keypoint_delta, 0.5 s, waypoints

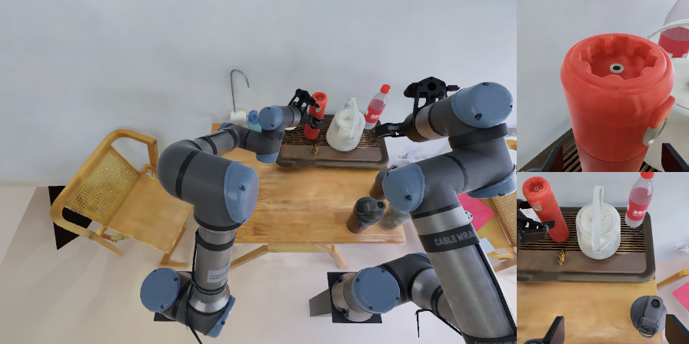R 366 614 460, 1 88 47, 100 0 -2, 88. L 203 843 737, 60 59 54, 67 -1 -74, 88. Camera 1039, -2 87 49, 100 3 0

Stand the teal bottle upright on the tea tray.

L403538430443505598391506503
